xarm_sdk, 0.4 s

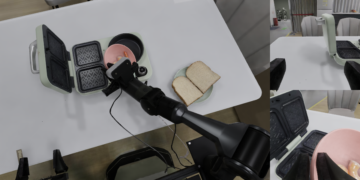R 422 19 202, 79 53 -32, 53 -84 -9, 8. L 184 289 182, 100 -2 -4, -2 -100 -4, 83. Camera 146 -15 763, 30 -7 -95, -25 -97 -1
right.set_servo_cartesian([422.0, 19.5, 202.2, -165.1, -70.5, 18.1])
right.set_gripper_position(77)
left.set_servo_cartesian([184.0, 288.9, 181.7, -137.7, -86.6, -43.3])
left.set_gripper_position(850)

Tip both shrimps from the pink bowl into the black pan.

right.set_servo_cartesian([497.2, 8.3, 211.8, -134.9, -69.5, -16.5])
right.set_gripper_position(0)
